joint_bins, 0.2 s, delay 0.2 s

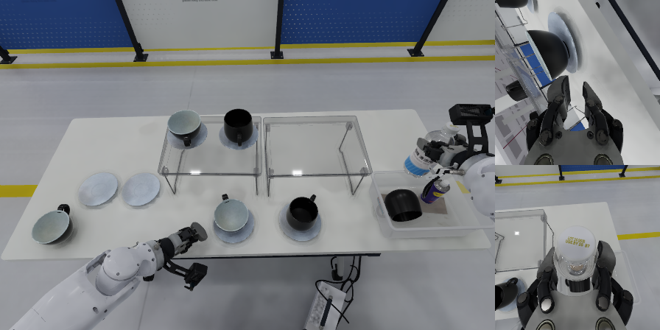R joints -29 -10 24 -103 -5 28 18, 566 -436 276, 88 -7 -47, -7 -100 1, 67. L joints 71 -36 -42 -95 147 -8 15, 425 182 44, 55 -61 -57, -29 51 -81, 22. Camera 157 31 780, 57 1 -82, -1 -100 -2

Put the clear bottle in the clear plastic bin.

124 136 126 127 134 126 121 57 128 128 128 128 128 128 128 46
